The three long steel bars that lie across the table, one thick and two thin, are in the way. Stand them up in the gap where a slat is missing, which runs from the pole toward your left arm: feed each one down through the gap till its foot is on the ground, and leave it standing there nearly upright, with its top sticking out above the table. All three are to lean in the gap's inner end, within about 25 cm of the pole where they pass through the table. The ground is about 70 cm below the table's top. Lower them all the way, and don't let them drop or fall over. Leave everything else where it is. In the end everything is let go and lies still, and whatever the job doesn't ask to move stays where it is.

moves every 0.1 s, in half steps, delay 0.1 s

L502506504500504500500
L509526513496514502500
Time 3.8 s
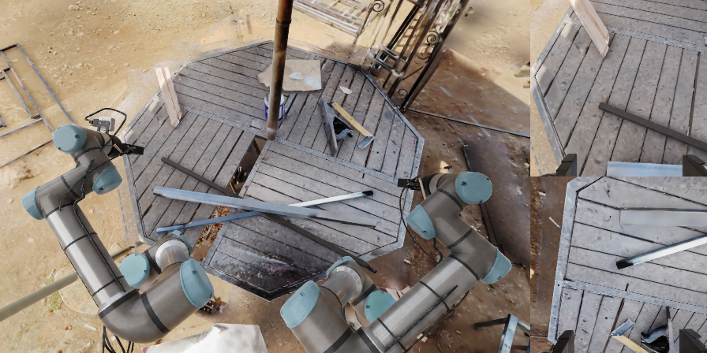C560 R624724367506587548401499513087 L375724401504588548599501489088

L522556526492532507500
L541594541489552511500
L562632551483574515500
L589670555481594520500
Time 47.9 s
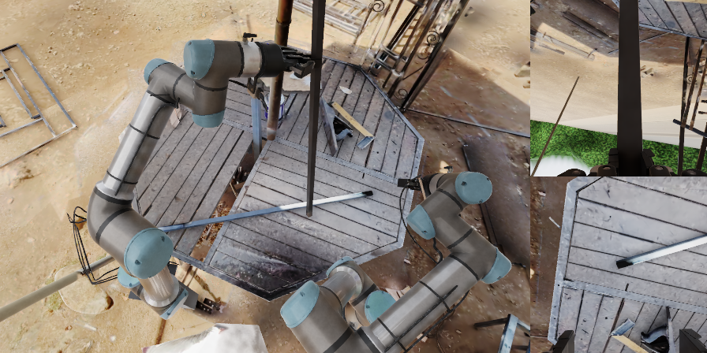C560 R624724367506587548401499513087 L533629404586533538455516588021

L645456332528544502490
L631462333528540502490
L618468340526538500490
L592476368520530500490
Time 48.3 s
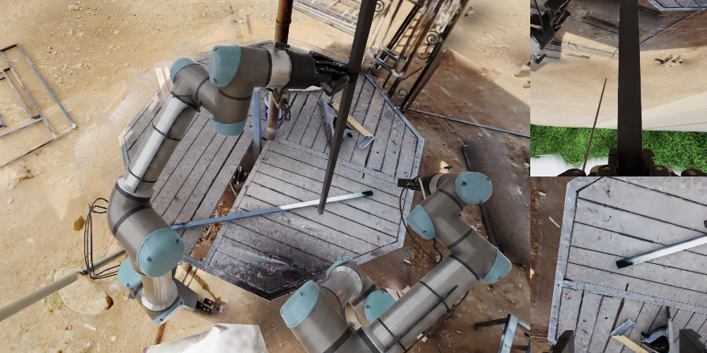C560 R624724367506587548401499513087 L551623384592530526472505596021

L561486411514520501490
L536494447508512501490
L520498472504506502490
L511500487
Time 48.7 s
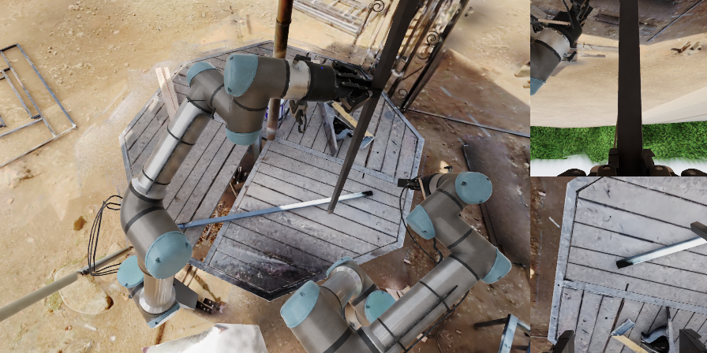C560 R624724367506587548401499513087 L560620372594528518482498598021

L506502494
L504502498
L502504500
hold
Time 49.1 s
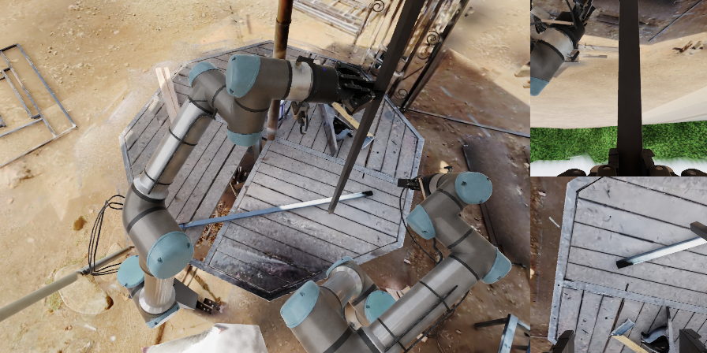C560 R624724367506587548401499513087 L561620370594528518483497598021

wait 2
L474502546498488500490
L400504658496454502490
L279504794494410504490
L289500772494416504490
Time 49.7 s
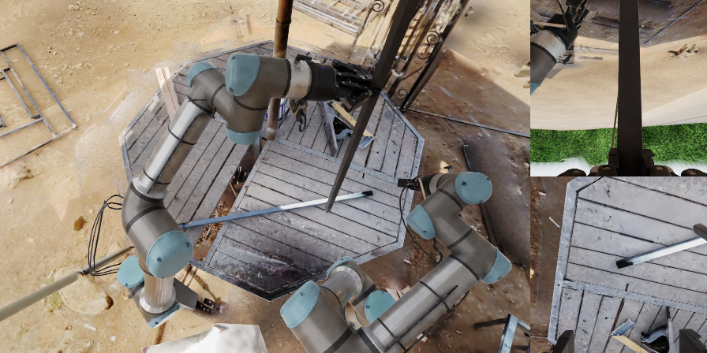C560 R624724367506587548401499513087 L558621377593529523476498597021

L326500710496434502490
L237504750494412502490
L288502687496432502490
L327502646498444502490
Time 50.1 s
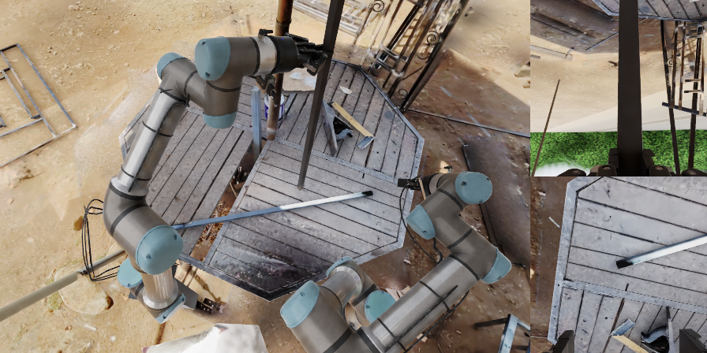C560 R624724367506587548401499513087 L532622409579532552445499584021

L235506679496422502490
L288504635498438500490
L208508658498418500490
L270506612498436500490
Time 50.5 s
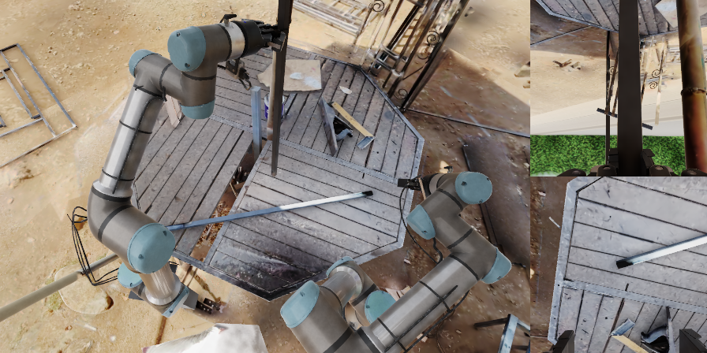C560 R624724367506587548401499513087 L506623430561534572424499565021

L281506594498440500490
L348502558500460500490
L400500534500474500490
L443496517500486498490
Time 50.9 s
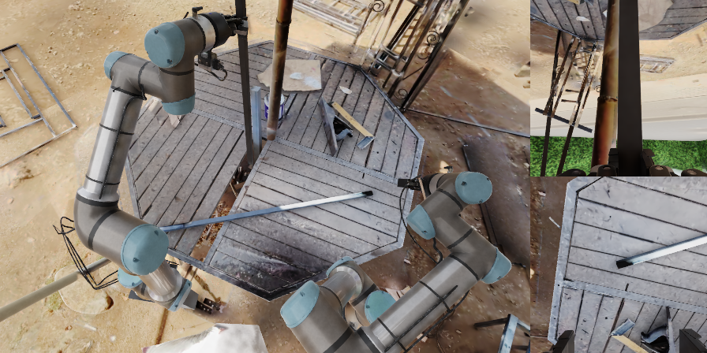C560 R624724367506587548401499513087 L480624443541535584410500544021

L472496506500492498490
L486496501
L492496499
L496496498
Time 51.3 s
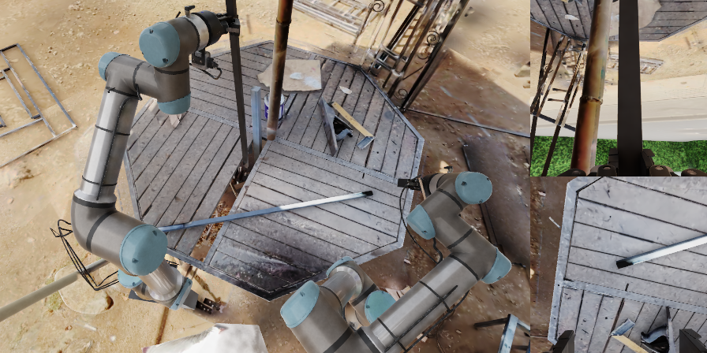C560 R624724367506587548401499513087 L475624444537535586408500540021

L498496498
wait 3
L502508504
L505532518
L509572537
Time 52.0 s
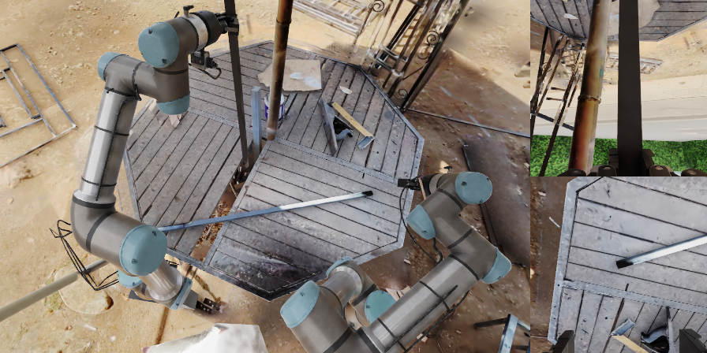C560 R624724367506587548401499513087 L475624444537535586408500539021

L513622557496500500490
L514672571
L510716575494500500490
L504750572492500501490
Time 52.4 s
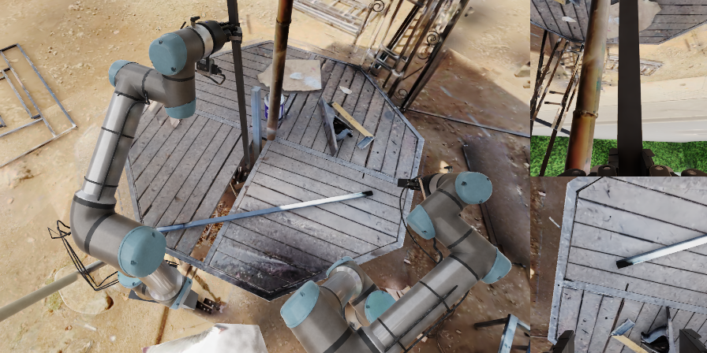C560 R624724367506587548401499513087 L476636450537535586408501539021

L500702552494500500490
L493716539494502500490
L488722523494502498490
L483736509494502498490
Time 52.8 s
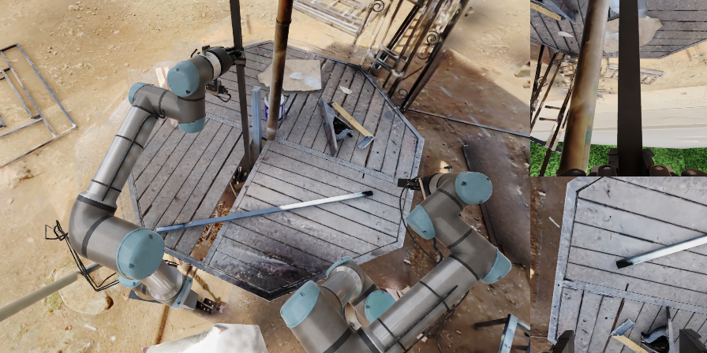C560 R624724367506587548401499513087 L476663457537537585408502539021

L478732498494500498490
L477706488494500500490
L481658485
L487604487
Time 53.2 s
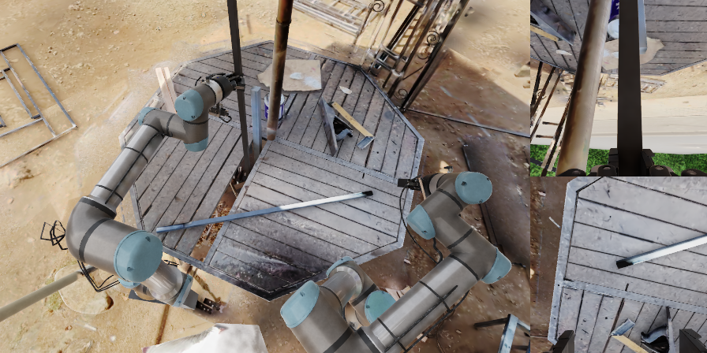C560 R624724367506587548401499513087 L474689458537539584408503539021

L493562491
L496534494
L498518498
L500510498
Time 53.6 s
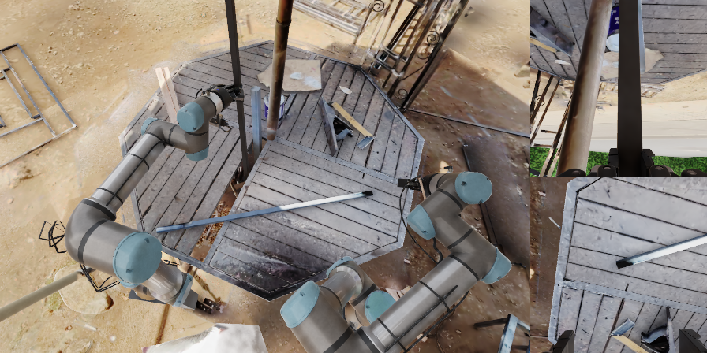C560 R624724367506587548401499513087 L473699457537540584408503539021

L500506500
hold
hold
hold
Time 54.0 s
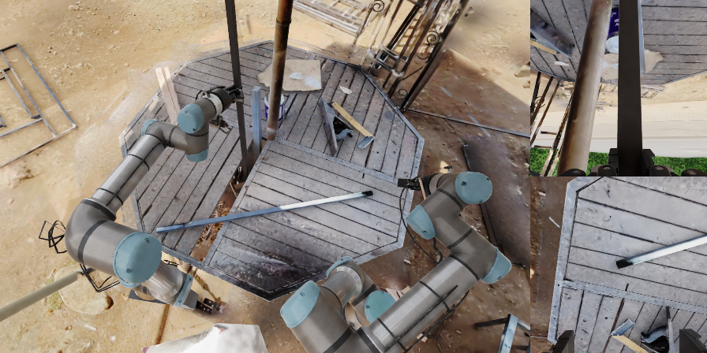C560 R624724367506587548401499513087 L472700457537540584408503539021

hold
L503512510
L513552535498500498490
L526616570
L538694605494500498490
L546772627494500500490
L536732603494500500490
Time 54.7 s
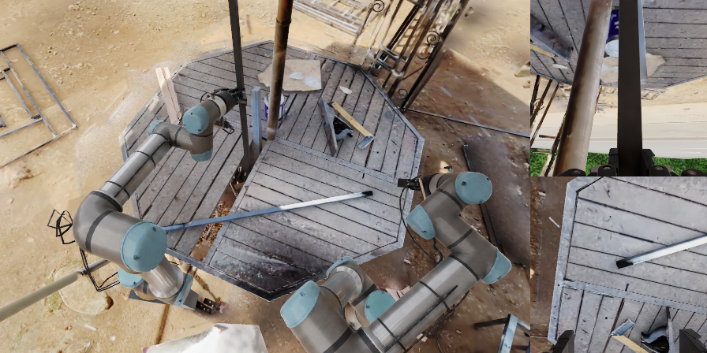C560 R624724367506587548401499513087 L475711464537541583408504539021

L536778599494500500490
L525708566
L525758562494500500490
L517698541
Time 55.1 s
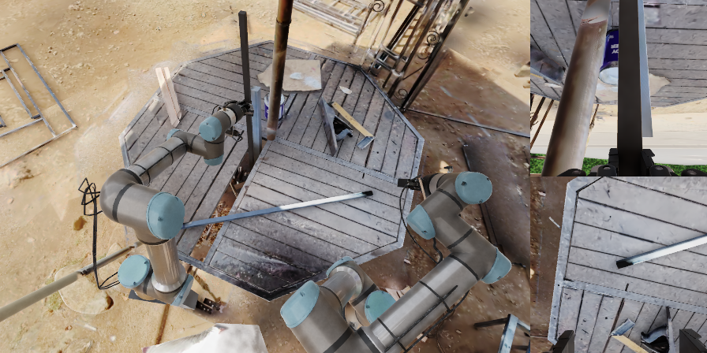C560 R624724367506587548401499513087 L479741476537543582408505539021

L517748535494500500490
L512780521494500498490
L509732513
L504740500494500498490
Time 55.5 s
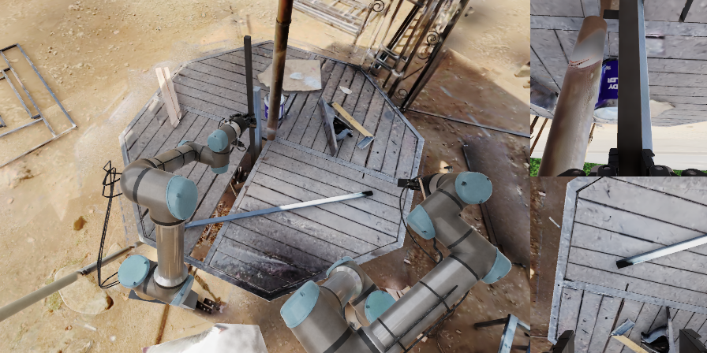C560 R624724367506587548401499513087 L481770481537544582408505539021

L501716490
L499680486
L499630486
L499580490
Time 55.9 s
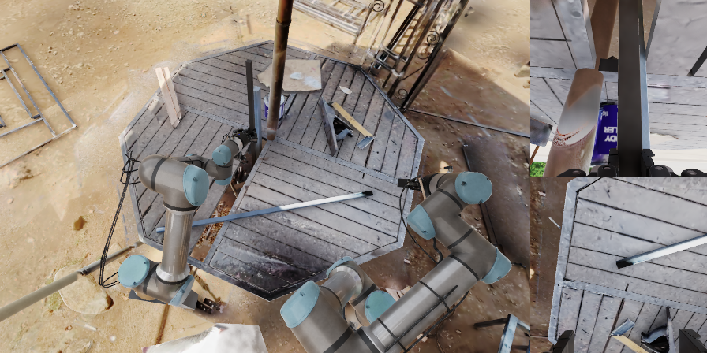C560 R624724367506587548401499513087 L482796481537546581408506539021

L499544492
L500524496
L502514496
L502508498
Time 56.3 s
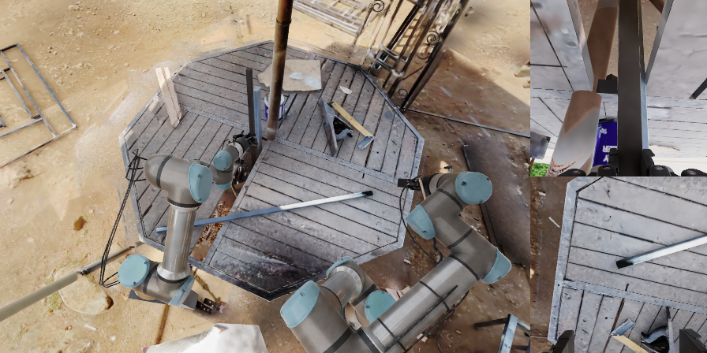C560 R624724367506587548401499513087 L481802480537546581408506539021

L502506498
hold
hold
hold
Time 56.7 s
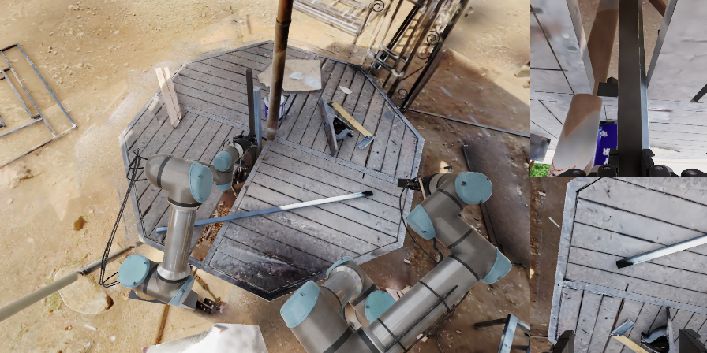C560 R624724367506587548401499513087 L482804480538546580408507539021

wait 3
L498510504
L499520508
L499528510
L501532512498500500490
L501532512
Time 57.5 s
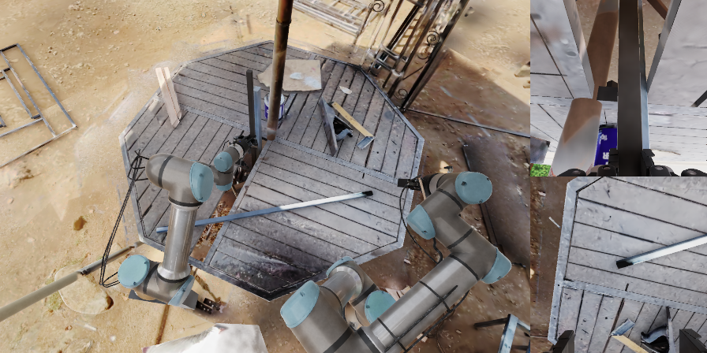C560 R624724367506587548401499513087 L482806480537546580408507539021

L501532512
L501530510
L499522514
L499516516
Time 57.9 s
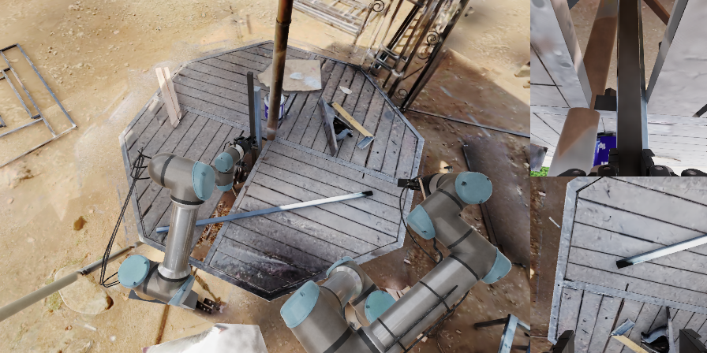C560 R624724367506587548401499513087 L482810482537547580408507539021

L500508520498500500490
L500506520
L500504520
L499504518
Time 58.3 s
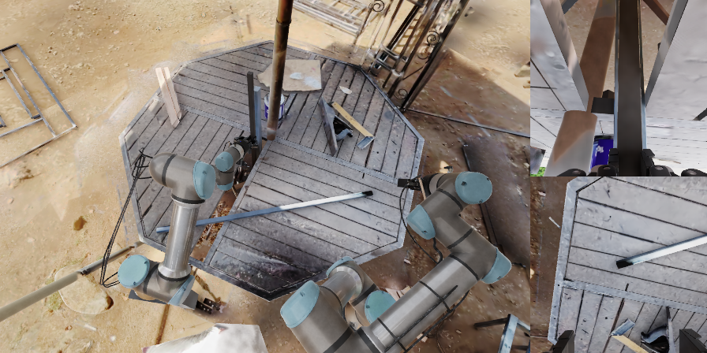C560 R624724367506587548401499513087 L482811483537547580408507539021

L499502518
L499502516498500500490
L499502514
L499502512
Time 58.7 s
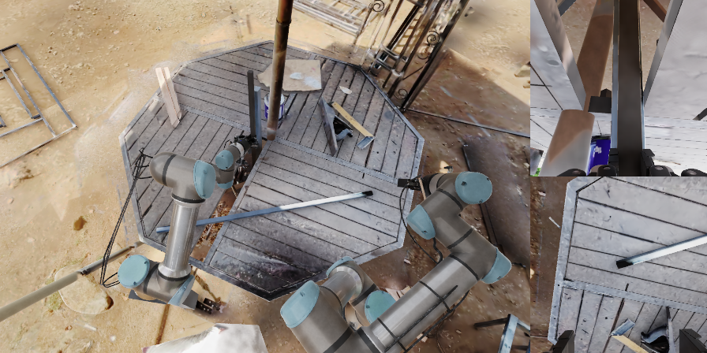C560 R624724367506587548401499513087 L482811485537548579408507539021

L499502512
L499502512
L499502510498502500490
L499502510
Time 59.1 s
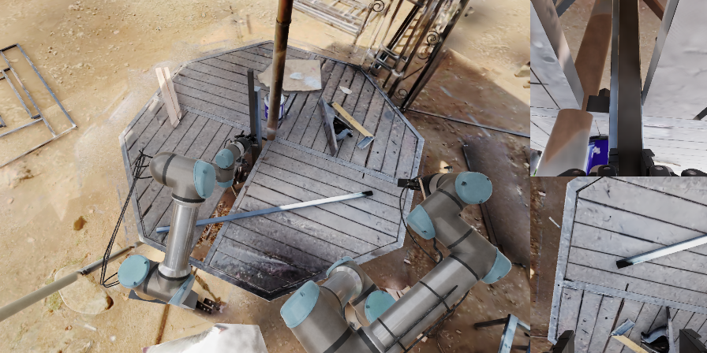C560 R624724367506587548401499513087 L482811487537548579408508539021

L499502510
L499502510
L501502510
L501502510
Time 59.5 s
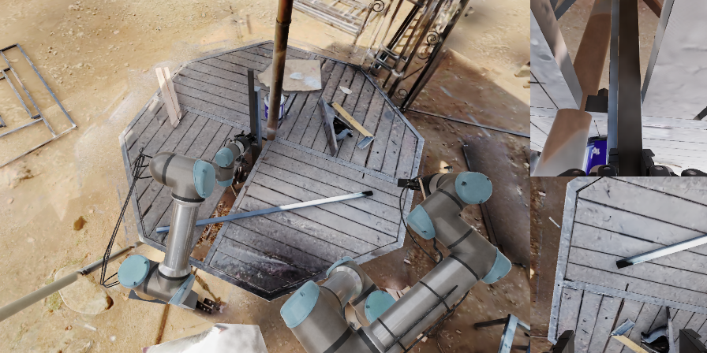C560 R624724367506587548401499513087 L482812488538549579408508539021

L501502510498500500490
L499502510
L499502508
L498502506
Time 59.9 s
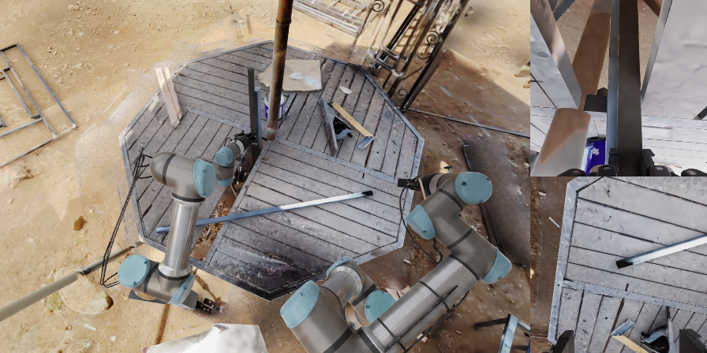C560 R624724367506587548401499513087 L482812489538549578408508539021

L498500504
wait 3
L500502500
L500504500
L500506500
L500508498
L500510498
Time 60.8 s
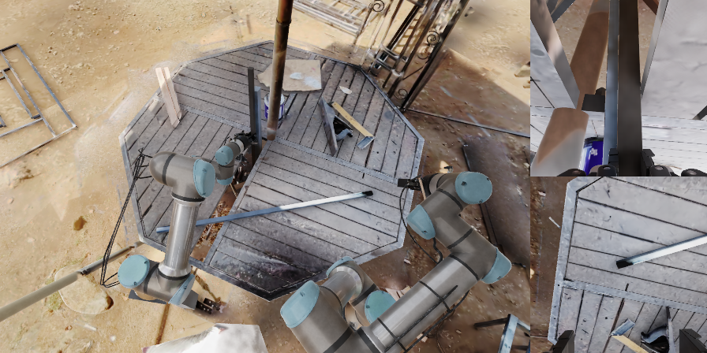C560 R624724367506587548401499513087 L482812489538550578408508539021

L500510498
L500510498
L500508498
L500508496
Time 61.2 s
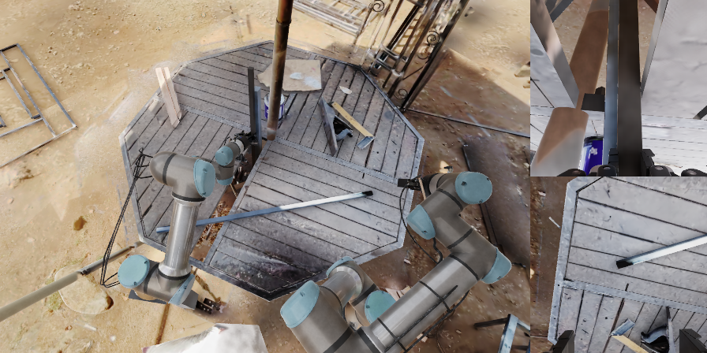C560 R624724367506587548401499513087 L482812489538549578408508539021

L500508496
L500508496
L500508496
L500508496
L500508496
L500508496
L500508496
L500508496
L500508496
L500508496
L500508496498500500535
L500506496498500500535
L500506496498500500535
L500504496498500500535
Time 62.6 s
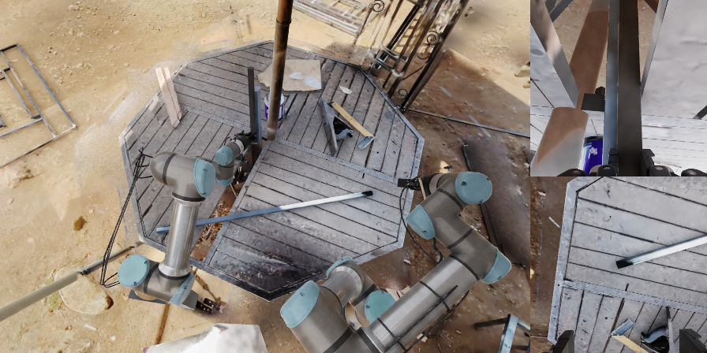C560 R624724367506587548401499513087 L482812489538549578408508539025

L500500498498500500528
L500498498500500500513
L497488492
L495476486
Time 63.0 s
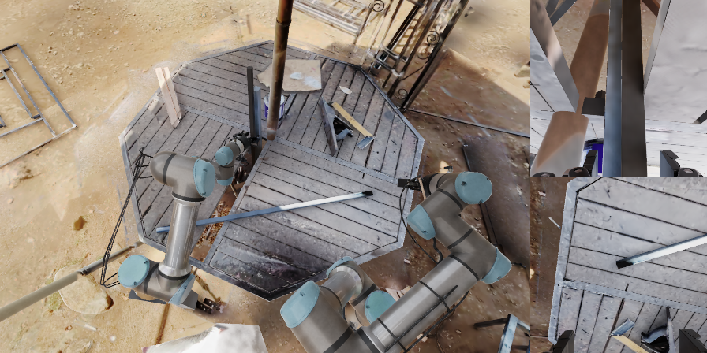C560 R624724367506587548401499513087 L482813489538550578408508539056

L490466481
L488458477
L486456475
L486456473
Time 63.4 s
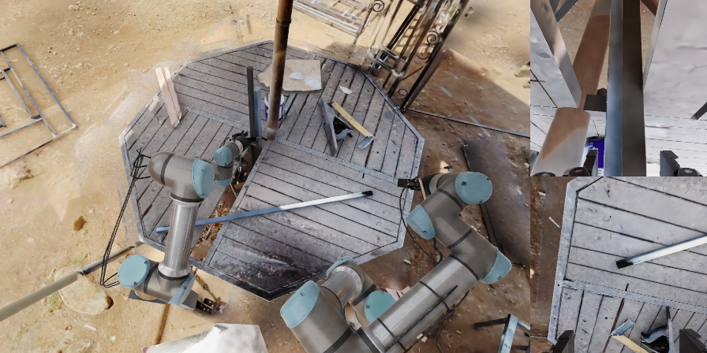C560 R624724367506587548401499513087 L481810487538550578408508539056

L486456473
L486456473
L490464479
L493474485
